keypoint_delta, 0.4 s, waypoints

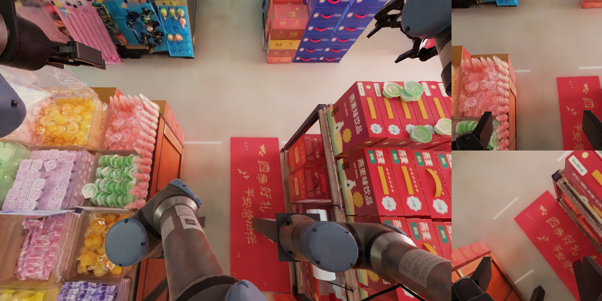R 385 374 392, -6 95 30, 75 24 -62, 88. L -318 330 311, 2 87 49, 100 0 -4, 88. Camera 1017, -2 95 32, 100 2 0

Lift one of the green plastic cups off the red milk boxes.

R680599586540497524378498448
